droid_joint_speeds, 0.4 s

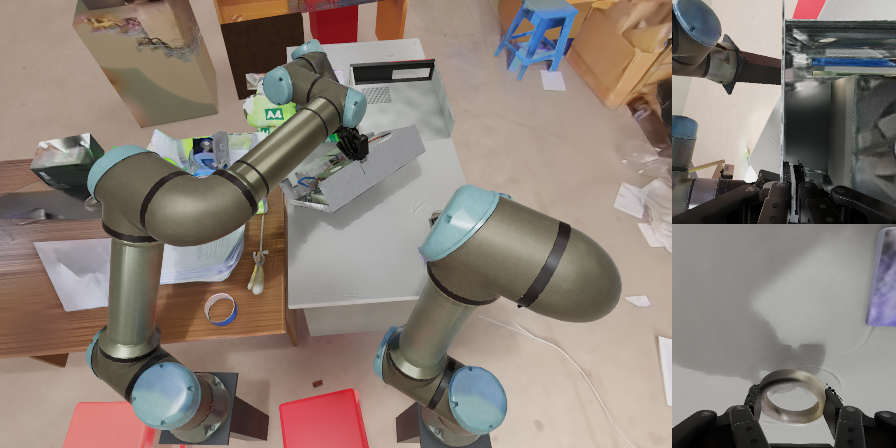R joints 59 -78 138 -171 -68 -45, 516 -341 51, 47 16 -87, -32 95 0, 54. L joints 58 -55 62 -81 -133 25, 543 -98 257, -53 -45 -72, 55 46 -70, 4. Camera -105 -45 1027, 53 2 -85, 1 -100 -2

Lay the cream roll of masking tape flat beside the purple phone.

[-0.21, 0.14, 0.15, -0.20, 0.07, -0.22, 0.85, 0.00, 0.00, 0.00, 0.00, 0.00, 0.00, 0.99]
